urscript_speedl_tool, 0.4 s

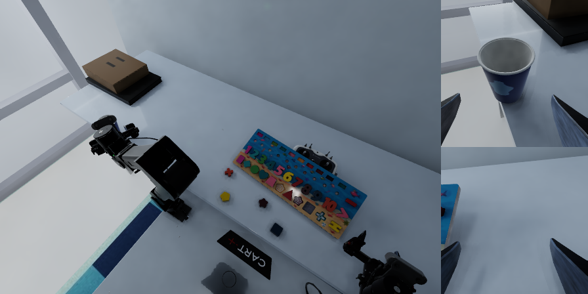R 472 648 113, 60 23 77, 78 3 -62, 88. L -411 623 506, -52 37 77, 82 -1 57, 88. Camera 714, 1 81 58, 100 -1 0

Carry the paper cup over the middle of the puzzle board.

speedl(in_tool([0.000, 0.000, 0.000, 0.00, 0.00, 0.00]), a=5) # right
rq_move(0) # right
speedl(in_tool([0.002, -0.006, 0.150, 0.00, 0.00, 0.00]), a=5) # left
rq_move(0) # left
